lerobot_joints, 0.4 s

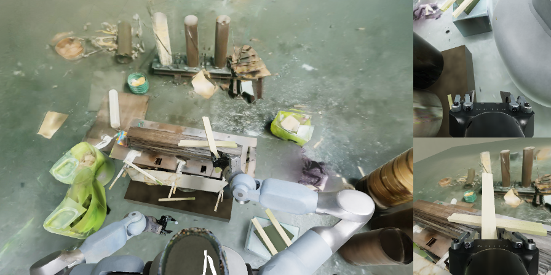R joints 33 37 -75 127 115 -1 51, 525 -49 725, 75 35 -56, 31 -94 -17, 30. L joints 59 -28 20 -106 19 2 35, 245 168 343, 11 -48 -87, -92 29 -27, 56. Camera 31 -25 1736, 49 1 -87, 2 -100 0
{"right_j1.pos": 33.1, "right_j2.pos": 36.9, "right_j3.pos": -75.5, "right_j4.pos": 127.0, "right_j5.pos": 115.3, "right_j6.pos": -1.3, "right_j7.pos": 50.6, "right_grip.pos": 29, "left_j1.pos": 59.4, "left_j2.pos": -28.0, "left_j3.pos": 19.9, "left_j4.pos": -105.6, "left_j5.pos": 18.6, "left_j6.pos": 2.1, "left_j7.pos": 35.1, "left_grip.pos": 54}

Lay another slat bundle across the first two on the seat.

{"right_j1.pos": 24.5, "right_j2.pos": 23.5, "right_j3.pos": -74.5, "right_j4.pos": 138.6, "right_j5.pos": 107.4, "right_j6.pos": 6.3, "right_j7.pos": 61.9, "right_grip.pos": 0, "left_j1.pos": 59.4, "left_j2.pos": -28.0, "left_j3.pos": 19.9, "left_j4.pos": -105.6, "left_j5.pos": 18.6, "left_j6.pos": 2.1, "left_j7.pos": 35.1, "left_grip.pos": 54}
